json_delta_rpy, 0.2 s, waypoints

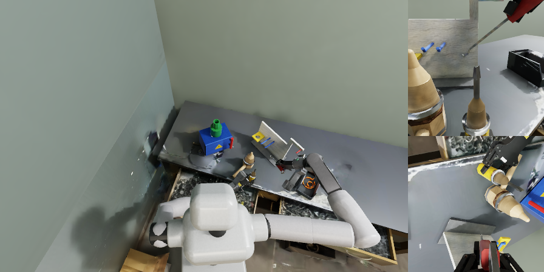R 357 -398 224, 43 28 -86, 40 79 46, 18. L 365 -269 46, 47 -82 -31, -87 -50 0, 35. Camera -161 42 1340, 56 -2 -83, -6 -100 -2

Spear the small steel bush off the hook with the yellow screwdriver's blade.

{"right": {"position": {"x": 5.6, "y": -0.7, "z": 1.6}, "rotation": {"roll": 2.0, "pitch": -0.4, "yaw": -3.0}, "grip": 0.00}, "left": {"position": {"x": 0.0, "y": 0.1, "z": 0.0}, "grip": 0.00}}
